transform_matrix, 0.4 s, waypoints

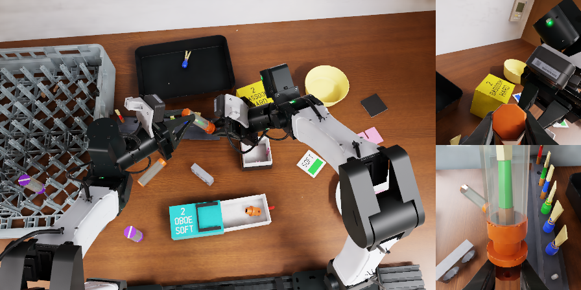R 363 -6 131, 7 85 -53, 100 -7 2, 19. L 362 60 215, 53 -84 -12, -77 -54 33, 21. Camera 21 11 915, 36 -2 -93, -8 -100 -1
right matrix: 0.024 0.997 0.073 0.363 0.525 -0.075 0.848 -0.006 0.851 0.017 -0.525 0.131; gripper: 0.019
left matrix: 0.341 -0.774 0.534 0.362 0.080 -0.543 -0.836 0.060 0.937 0.327 -0.123 0.215; gripper: 0.021

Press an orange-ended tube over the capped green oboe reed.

right matrix: 0.024 0.997 0.074 0.363 0.524 -0.076 0.849 -0.006 0.852 0.018 -0.524 0.132; gripper: 0.015
left matrix: 0.343 -0.770 0.538 0.362 0.084 -0.546 -0.834 0.059 0.935 0.332 -0.123 0.211; gripper: 0.000
